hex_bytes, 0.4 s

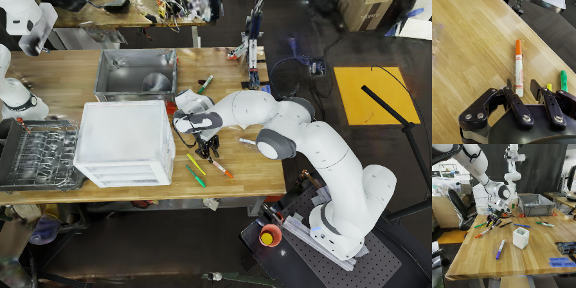R 3 1204 518, 39 75 -54, -64 -20 -74, 40. Camera 1229, 1 90 44, 100 -1 0

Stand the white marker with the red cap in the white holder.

7D57E88768008008008D3
